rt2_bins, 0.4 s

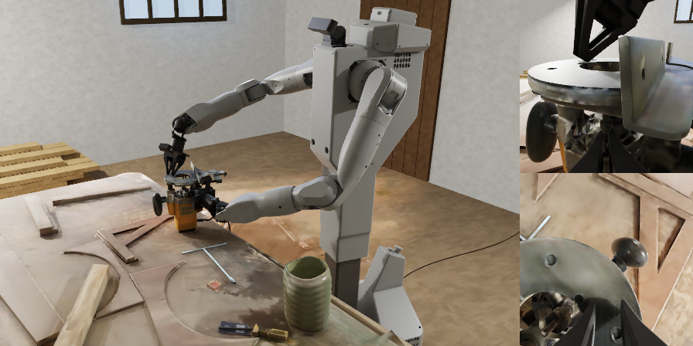R 682 -304 266, 36 36 -86, 71 -70 0, 21. L 613 -213 205, 38 -92 13, -93 -38 0, 4. Camera 1022 1690 990, -33 -88 -34, -94 35 0

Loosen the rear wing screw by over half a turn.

0 128 128 128 128 128 128 197 129 128 129 140 133 73 255
